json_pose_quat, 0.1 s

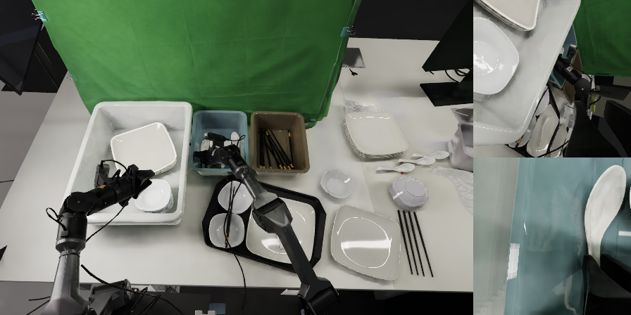R 537 88 22, 38 48 -79, 12 -87 -48, 13. L 298 219 280, 69 -50 -51, 37 -36 86, 29. Camera -115 -37 1039, 55 -1 -84, 3 -100 3
{"right": {"position": [0.537, 0.088, 0.022], "rotation": [0.253, -0.946, -0.008, -0.203], "gripper": 0.013}, "left": {"position": [0.298, 0.219, 0.280], "rotation": [0.432, 0.788, 0.368, 0.239], "gripper": 0.029}}

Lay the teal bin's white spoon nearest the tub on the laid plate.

{"right": {"position": [0.540, 0.089, 0.046], "rotation": [0.261, -0.941, -0.009, -0.215], "gripper": 0.000}, "left": {"gripper": 0.030}}
